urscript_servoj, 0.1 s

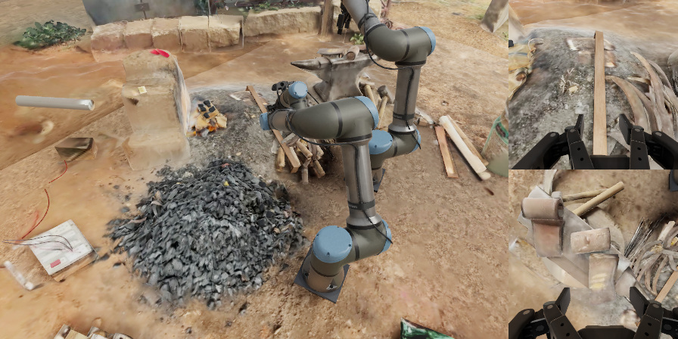R joints -132 -109 -53 -106 89 143, 367 -803 603, 0 -1 -100, 9 100 -1, 87. L joints -133 -126 -88 -16 94 -4, 526 -356 326, 53 -41 -75, -62 -79 0, 57. Camera -45 898 1289, 34 -61 -71, -87 -49 0
servoj([-2.3020, -1.8952, -0.9242, -1.8576, 1.5596, 2.5019]) # right
rq_move(1) # right
servoj([-2.3200, -2.1968, -1.5332, -0.2765, 1.6415, -0.0673]) # left
rq_move(90) # left

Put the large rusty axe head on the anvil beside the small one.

servoj([-2.3105, -1.9392, -0.8279, -1.9224, 1.5747, 2.4932]) # right
rq_move(0) # right
servoj([-2.3233, -2.1576, -1.5521, -0.3001, 1.6439, -0.0703]) # left
rq_move(92) # left
